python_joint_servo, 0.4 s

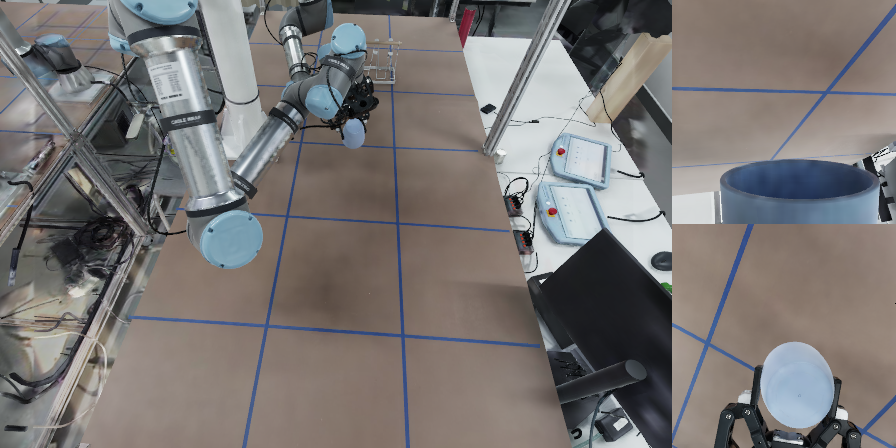R joints 55 -74 128 -82 140 126, 403 -236 353, 1 47 -88, -87 -43 -24, 87. L joints -21 -143 -74 -160 -89 -184, 425 -212 231, 34 -83 -44, 94 30 16, 73. Camera 415 -1135 1006, -3 58 -81, 100 6 1
right.servo_j([0.954, -1.297, 2.226, -1.425, 2.439, 2.194])
right.gripper.move(0.087)
left.servo_j([-0.361, -2.501, -1.287, -2.789, -1.548, -3.214])
left.gripper.move(0.073)

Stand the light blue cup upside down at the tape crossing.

right.servo_j([0.897, -1.328, 2.094, -1.233, 2.389, 2.234])
right.gripper.move(0.088)
left.servo_j([-0.360, -2.500, -1.287, -2.790, -1.548, -3.213])
left.gripper.move(0.034)
